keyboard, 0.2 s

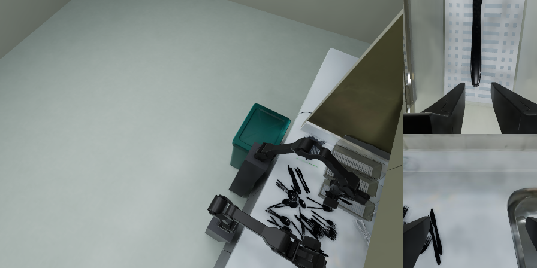R 425 981 -103, 66 63 -41, -53 0 -85, 85. L 701 1211 240, 20 98 8, -47 16 -87, 22. Camera 1263, 0 90 44, 100 0 0

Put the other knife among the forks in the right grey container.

L> a12 r36 s9 e1 j1
